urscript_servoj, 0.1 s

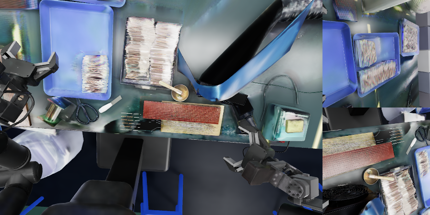R joints 96 -53 -80 -131 -31 6 64, 209 -395 233, 15 53 -84, 96 -26 0, 104. L joints -1 14 4 -141 28 83 8, 457 209 192, 79 -17 -59, -20 -98 2, 107. Camera 447 -154 797, -25 -2 -97, 7 -100 1
servoj([1.6808, -0.9273, -1.3986, -2.2803, -0.5372, 0.0974, 1.1147]) # right
rq_move(7) # right
servoj([-0.0149, 0.2518, 0.0727, -2.4678, 0.4932, 1.4445, 0.1369]) # left
rq_move(0) # left

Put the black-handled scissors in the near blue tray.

rq_move(5) # right
rq_move(9) # left
